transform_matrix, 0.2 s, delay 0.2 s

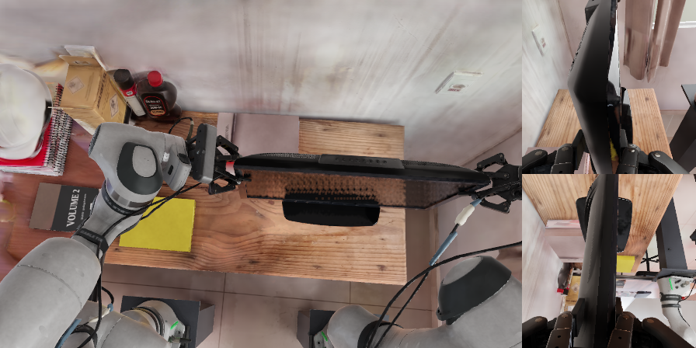R 395 -489 447, 1 82 -57, -100 -2 -3, 36. L 395 30 447, 3 -82 -58, -100 -1 -4, 40. Camera 135 -24 1401, 26 2 -97, 7 -100 0
right matrix: 0.036 -0.999 0.006 0.395 -0.573 -0.016 0.820 -0.489 -0.819 -0.033 -0.573 0.447; gripper: 0.036
left matrix: -0.031 -0.999 0.031 0.395 -0.576 -0.007 -0.817 0.030 0.817 -0.043 -0.575 0.447; gripper: 0.040

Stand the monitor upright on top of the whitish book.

right matrix: 0.033 -0.999 0.022 0.423 -0.575 -0.001 0.818 -0.453 -0.817 -0.040 -0.575 0.448; gripper: 0.000
left matrix: -0.033 -0.999 0.019 0.423 -0.575 0.003 -0.818 0.065 0.818 -0.038 -0.575 0.447; gripper: 0.001
